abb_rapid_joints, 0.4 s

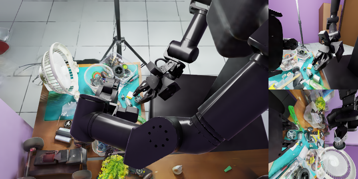R joints 18 -22 52 -87 -21 -8 -25, 270 -10 41, 79 37 -50, 37 -92 -10, 38. L joints -46 24 -70 -56 -94 -66 44, 360 -13 182, -31 -90 -31, 13 28 -95, 1. Camera 318 470 889, -3 -53 -85, -100 6 0
T_ROB_R: MoveAbsJ [17.5,-22.5,52.2,-86.6,-20.8,-8.3,-24.8], vmax, fine, tool0;
T_ROB_R: g_MoveTo 38.4;
T_ROB_L: MoveAbsJ [-46.3,23.8,-69.7,-55.9,-93.8,-65.8,43.6], vmax, fine, tool0;
T_ROB_L: g_MoveTo 0.6;

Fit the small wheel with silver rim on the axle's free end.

T_ROB_R: MoveAbsJ [19.9,-27.4,47.7,-106.9,-38.3,9.5,-26.4], vmax, fine, tool0;
T_ROB_R: g_MoveTo 0.0;
T_ROB_L: g_MoveTo 0.0;
